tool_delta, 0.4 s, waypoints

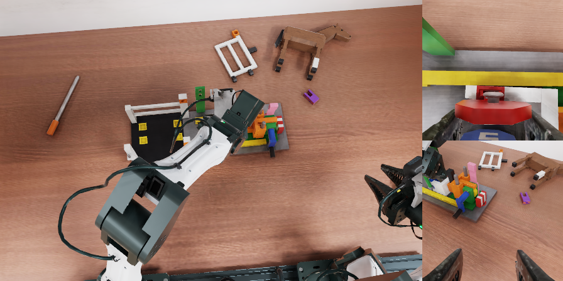R 352 692 171, -47 45 76, 85 0 53, 39. L 42 844 347, -3 85 53, 99 -3 11, 45. Camera 910, 1 94 33, 100 -1 0

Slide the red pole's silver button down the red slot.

R500500500500500500501 L500498505498498501487
